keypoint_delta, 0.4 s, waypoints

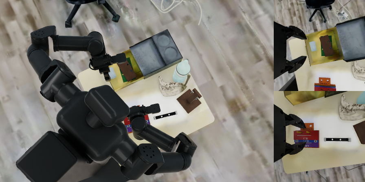R -4 1925 235, 0 100 0, 24 0 -97, 63. L -171 1874 492, 5 100 1, 23 0 -97, 77. Camera 1981, 0 98 20, 100 0 0

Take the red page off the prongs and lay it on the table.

R500524500499499504501499496 L500500500501500496499500504
